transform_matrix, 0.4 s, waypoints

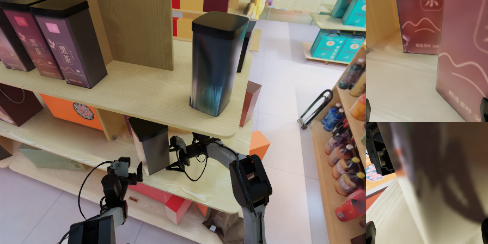R 379 85 58, -10 93 -36, 99 9 -5, 98. L 361 257 48, 98 -9 -19, -9 -100 1, 97. Camera -121 29 794, 70 -1 -71, -1 -100 0
right matrix: 0.015 0.995 -0.101 0.379 0.362 0.089 0.928 0.085 0.932 -0.051 -0.359 0.058; gripper: 0.098
left matrix: 0.189 -0.086 0.978 0.361 -0.005 -0.996 -0.087 0.257 0.982 0.011 -0.189 0.048; gripper: 0.097

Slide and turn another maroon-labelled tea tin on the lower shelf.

right matrix: -0.109 0.970 -0.215 0.358 0.176 0.232 0.957 0.016 0.978 0.066 -0.196 0.070
left matrix: 0.185 -0.181 0.966 0.334 -0.001 -0.983 -0.184 0.155 0.983 0.033 -0.182 0.069; gripper: 0.098
